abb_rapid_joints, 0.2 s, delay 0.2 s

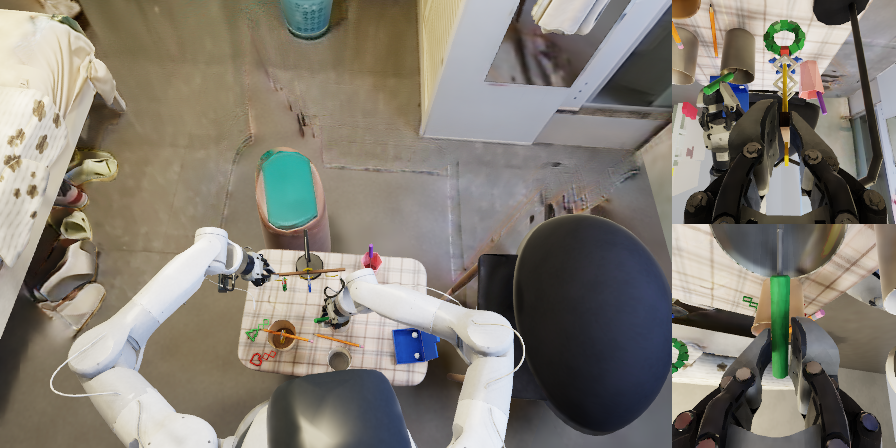R joints -16 -69 -19 -83 142 40 -31, 363 41 145, -12 41 -90, -91 -40 -6, 13. L joints 33 -39 -19 -85 -149 50 40, 455 198 246, 8 -50 -87, 99 15 0, 8. Camera 77 6 1433, 42 2 -91, 7 -100 2
T_ROB_R: MoveAbsJ [-15.6,-68.5,-18.8,-82.6,142.0,39.7,-31.3], vmax, fine, tool0;
T_ROB_R: g_MoveTo 12.7;
T_ROB_L: MoveAbsJ [33.1,-38.6,-18.5,-85.3,-148.8,50.3,40.4], vmax, fine, tool0;
T_ROB_L: g_MoveTo 7.6;

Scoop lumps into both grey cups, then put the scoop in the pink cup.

T_ROB_R: MoveAbsJ [-21.1,-59.7,-16.0,-79.5,133.7,41.6,-10.9], vmax, fine, tool0;
T_ROB_R: g_MoveTo 0.0;
T_ROB_L: g_MoveTo 0.0;
